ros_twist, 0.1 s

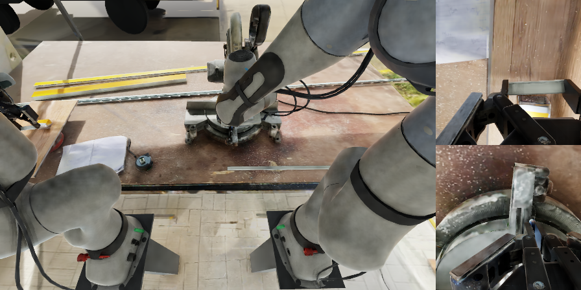R 407 -92 103, 12 2 -99, -10 100 0, 8. L 390 730 150, 2 0 -100, -12 99 0, 66. Camera -124 -26 705, 59 -1 -81, -2 -100 -1

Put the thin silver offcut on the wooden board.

right_twist: {linear: {x: 0.003, y: 0.010, z: -0.008}, angular: {x: 0.00, y: 0.00, z: 0.00}}
right_gripper: {position: 0.000}
left_twist: {linear: {x: -0.001, y: 0.015, z: -0.076}, angular: {x: 0.00, y: 0.00, z: 0.00}}
left_gripper: {position: 0.026}
